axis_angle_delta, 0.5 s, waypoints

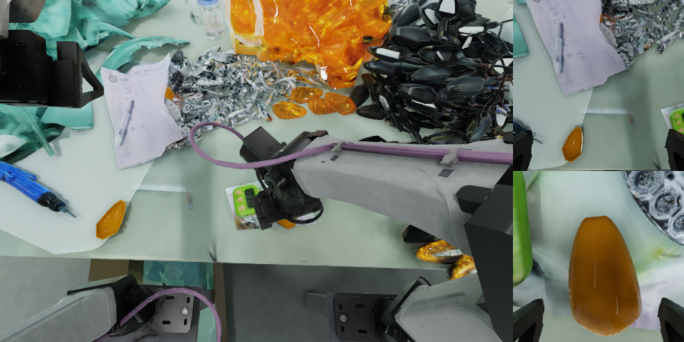R 197 -42 25, -1 -1 -100, 35 -94 1, 76. L 273 273 320, 48 0 -88, -1 -100 0, 90. Camera 53 5 567, 41 3 -91, 4 -100 -2

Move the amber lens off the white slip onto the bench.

right position: 0.0 -0.1 -1.0; rotation: 0.55 -0.42 -0.72 0.6; gripper: 7.5
